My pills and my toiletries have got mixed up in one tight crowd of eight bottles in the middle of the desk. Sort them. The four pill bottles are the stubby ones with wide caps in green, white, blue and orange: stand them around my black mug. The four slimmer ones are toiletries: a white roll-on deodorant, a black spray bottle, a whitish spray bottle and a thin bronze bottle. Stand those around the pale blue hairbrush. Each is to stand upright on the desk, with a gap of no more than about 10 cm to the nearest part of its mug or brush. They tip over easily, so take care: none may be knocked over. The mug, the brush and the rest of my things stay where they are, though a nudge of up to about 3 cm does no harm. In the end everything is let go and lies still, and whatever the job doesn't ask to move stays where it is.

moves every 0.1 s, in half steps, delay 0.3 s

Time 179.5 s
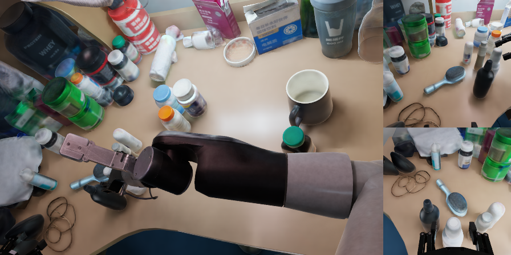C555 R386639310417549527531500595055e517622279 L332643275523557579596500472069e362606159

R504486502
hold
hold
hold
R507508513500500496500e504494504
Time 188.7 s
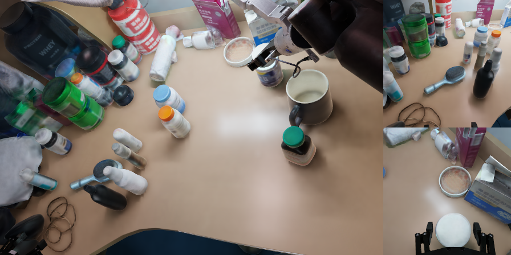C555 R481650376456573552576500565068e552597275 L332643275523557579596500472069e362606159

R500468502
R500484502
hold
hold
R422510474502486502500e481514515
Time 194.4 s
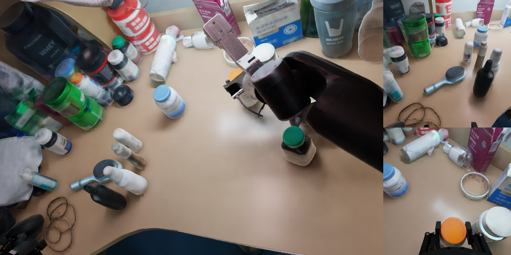C555 R465648361459564565585500553041e550612264 L332643275523557579596500472069e362606159

R521522484
R523524484
R515518489
R506512495
R504508496
R502506498
R502506500
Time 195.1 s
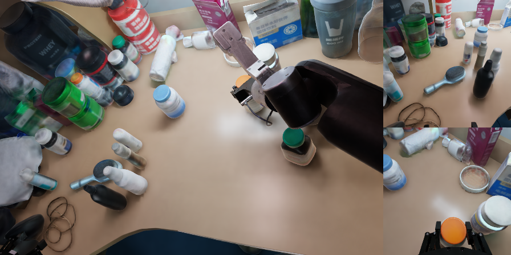C555 R468652358459564565585500553041e552611261 L332643275523557579596500472069e362606159

R500504500502500500529
R502504500500500500529
R502504500500500498526
R502502500500500498508
hold
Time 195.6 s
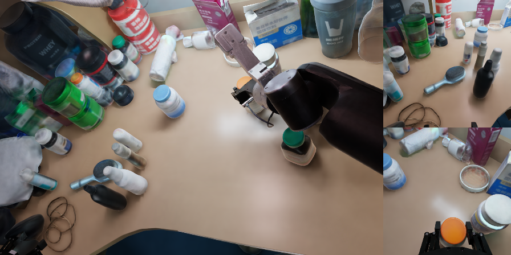C555 R468652358459563565585500553052e553611260 L332643275523557579596500472069e362606159

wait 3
R502490500
R500480500
R498460500
R498448500
R500462502
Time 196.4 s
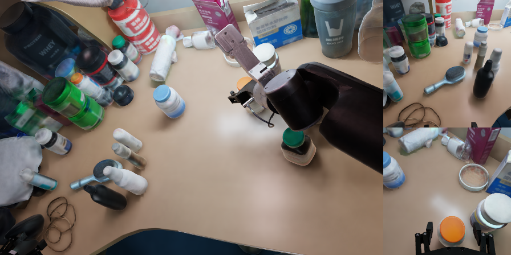C555 R468652358460564565585499553068e553610260 L332643275523557579596500472069e362606159

R498484502
hold
hold
hold
hold
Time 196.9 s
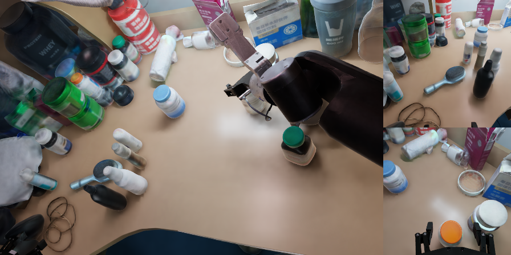C555 R468645358459564566585499553068e552610262 L332643275523557579596500472069e362606159

R481502509502500504500e490510505
R431512529511498513500e458536519
R366520545520492524500e421562534
R303518532526482528500e388572543
R272502512530476524500e372566544
R281488484529472518500e381548537
R347484478521478512500e418526523
R433492489509490507500e465510509
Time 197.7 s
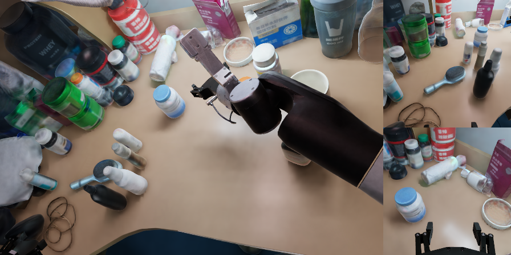C555 R440647366446545571580502559068e538620267 L332643275523557579596500472069e362606159

R486500499
hold
hold
hold
R491516509
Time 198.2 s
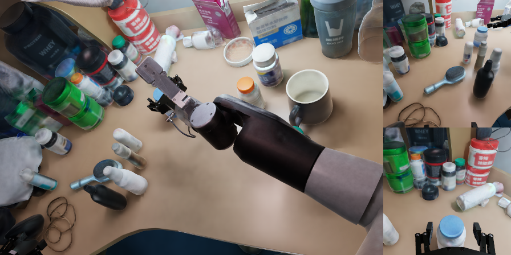C555 R414645363435531569573500569068e522626272 L332643275523557579596500472069e362606159

R483530517
R478536520
R478534520
R482528519
R485522515
R491512509
R494508505
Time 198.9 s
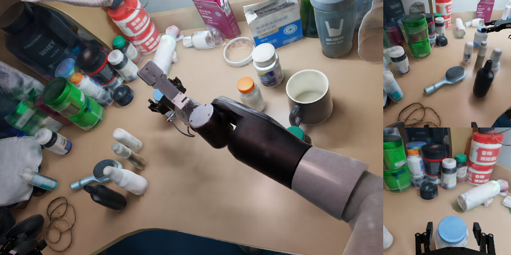C555 R411652367435531569573500569068e518626273 L332643275523557579596500472069e362606159

R498504502500500500460
R498502500500500498460
R500500500500500498460
R500500500500500500460
R500500500500500500460
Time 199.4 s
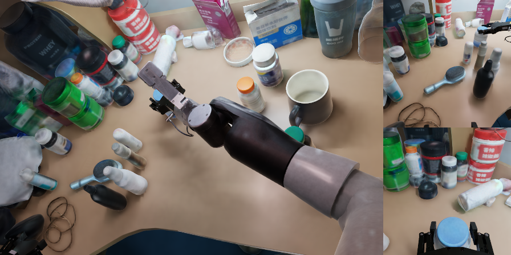C555 R409654369435531569573500569055e515627274 L332643275523557579596500472069e362606159

R500500500500500500460
R500490498
R502480498
R504468494
R507462493
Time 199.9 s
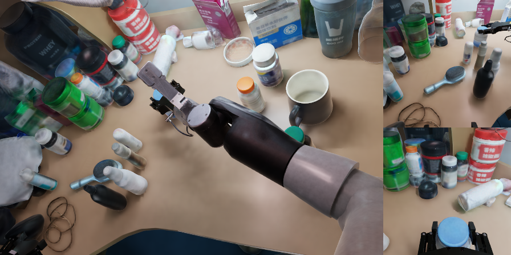C555 R409654369435532569573500569052e515626275 L332643275523557579596500472069e362606159

R507460489
R507464487
R505478490
R502490496
hold
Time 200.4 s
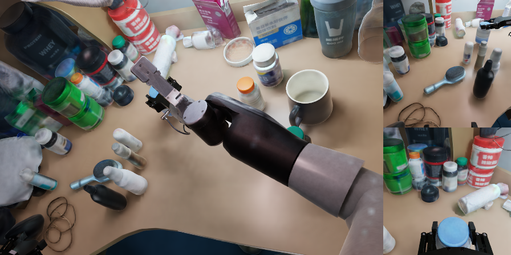C555 R410647367435532569573500569052e517626274 L332643275523557579596500472069e362606159

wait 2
R506502496500504502490e502504494
R519508487500510502490e508514477
R538518471500518502490e514528453
R562524455498526502490e524536428
R583526440498534502490e529538410
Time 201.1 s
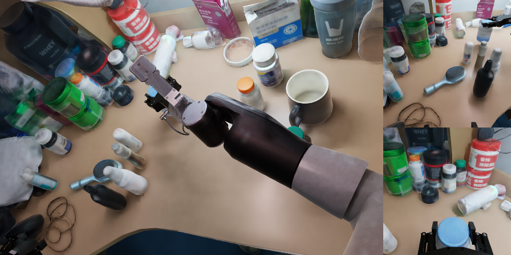C555 R411645366436531571574500567052e519627272 L332643275523557579596500472069e362606159

R604520434498540502490e534534396
R616514427498542502490e535526388
R626506426498544500490e535514388
R626500426496542500490e534504396
R614494433496536500490e529498410
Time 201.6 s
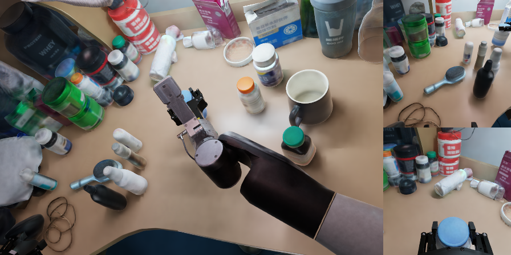C555 R432648354459530586591501542052e525634254 L332643275523557579596500472069e362606159

R591492447498528498490e522494430
R555494466500516498490e514494457
R521498486500506500490e505496482
R506500496
hold
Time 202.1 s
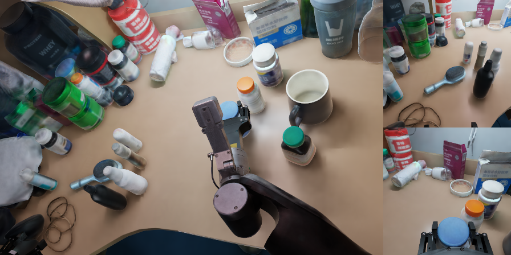C555 R459647340489532594599500512052e532635233 L332643275523557579596500472069e362606159

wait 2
R514508499
R530516498
R536526497
R534530497
R524528498
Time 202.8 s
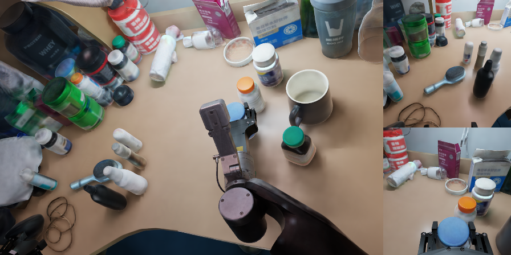C555 R463647338490531594599500510052e534634230 L332643275523557579596500472069e362606159

R516524499
R508516499
R506514498
R502508500
R502506500
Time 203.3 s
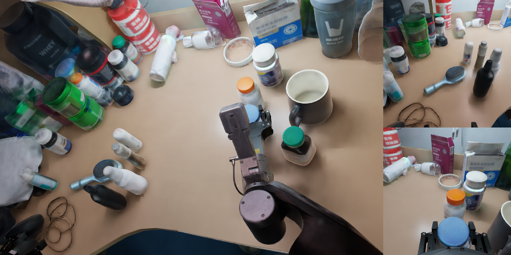C555 R469652338490531595599500510052e539631228 L332643275523557579596500472069e362606159

R500504500500500500518
R500504500500500500518
R500504500498500500516
R500504500498500500505
hold
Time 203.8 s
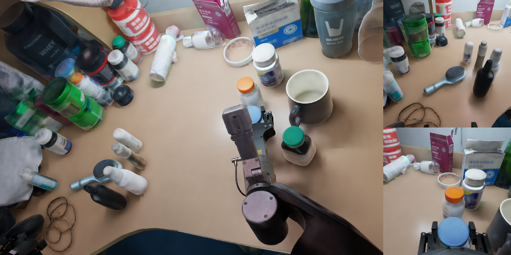C555 R469653338490531594599500510059e539630227 L332643275523557579596500472069e362606159

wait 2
R500494494
R501484488
R501472482
R504468478
R504466474
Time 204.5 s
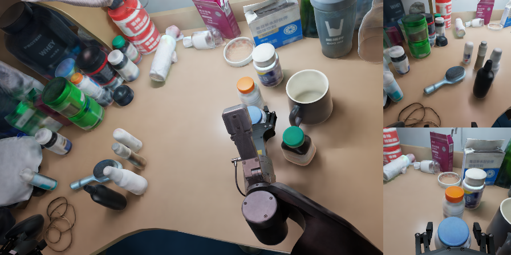C555 R469653337490532594599500510068e540630227 L332643275523557579596500472069e362606159

R504466474
R502464474
R504464474
R503478484
R502492494
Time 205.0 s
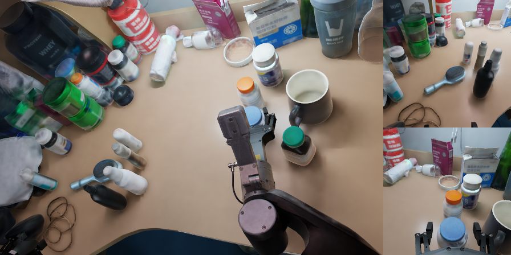C555 R470645332490532594599500510068e542628225 L332643275523557579596500472069e362606159

hold
hold
hold
hold
hold
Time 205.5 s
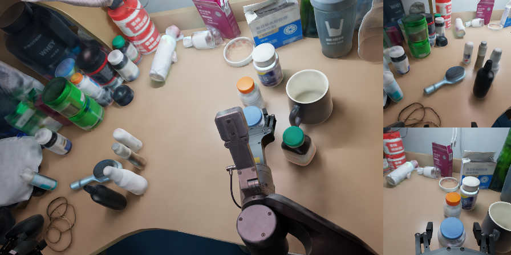C555 R470642329490532594599500510068e543627223 L332643275523557579596500472069e362606159

hold
hold
hold
hold
hold
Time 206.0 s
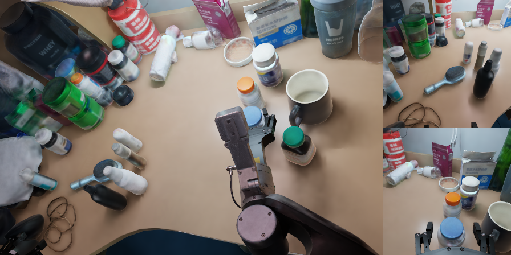C555 R470641329490532594599500510068e543627223 L332643275523557579596500472069e362606159

hold
hold
hold
hold
hold
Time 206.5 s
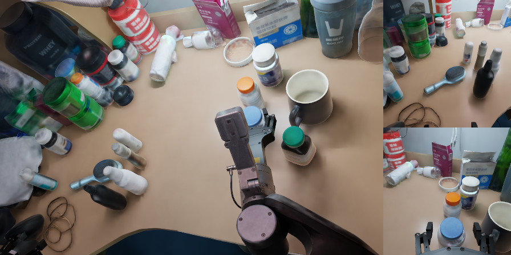C555 R470641329490532594600500510068e543627223 L332643275523557579596500472069e362606159

done
